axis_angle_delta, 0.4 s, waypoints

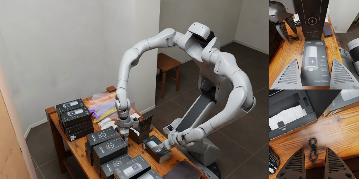R 515 -75 30, 0 1 -100, 29 96 1, 74. L 363 110 96, 2 -66 -75, -100 -4 0, 113. Base. Head 0 49. Camera 1180 1017 1353, -47 -68 -56, -83 56 0

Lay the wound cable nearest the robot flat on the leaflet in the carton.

right position: 0.0 0.0 -0.4; rotation: -0.29 -0.71 0.64 0.1; gripper: 6.4
left position: 0.0 0.0 0.0; gripper: 11.4
base: 0.0 0.0 0.0
